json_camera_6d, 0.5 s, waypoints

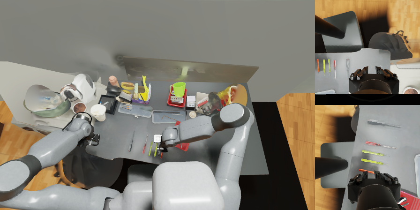R 26 284 1307, -15 41 90, -1 -91 41, 24. L -356 208 1156, -1 39 92, -98 -18 7, 28. Camera 1386, 1 -40 -92
{"right": {"position": [0.026, 0.284, 1.307], "rotation": [-0.989, -0.049, -0.139, -0.013, -0.910, 0.415], "gripper": 0.024}, "left": {"position": [-0.356, 0.208, 1.156], "rotation": [-0.193, 0.901, -0.388, -0.981, -0.180, 0.071], "gripper": 0.028}}

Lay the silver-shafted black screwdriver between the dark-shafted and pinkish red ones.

{"right": {"position": [0.049, 0.275, 1.311], "rotation": [-0.737, -0.642, 0.213, 0.672, -0.659, 0.339], "gripper": 0.025}, "left": {"position": [-0.355, 0.208, 1.156], "rotation": [-0.193, 0.901, -0.389, -0.981, -0.179, 0.072], "gripper": 0.029}}
